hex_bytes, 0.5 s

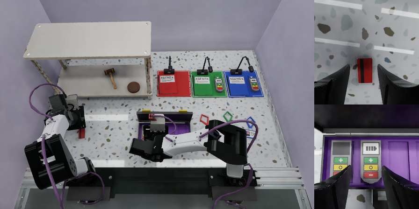R -22 911 362, 1 55 84, 100 1 -1, 51. L -396 926 416, -7 88 46, 99 0 15, 50. Camera 964, -2 87 50, 100 2 0

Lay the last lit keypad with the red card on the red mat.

7FD8067F28008008006577EF7F382B81C8157F46B5
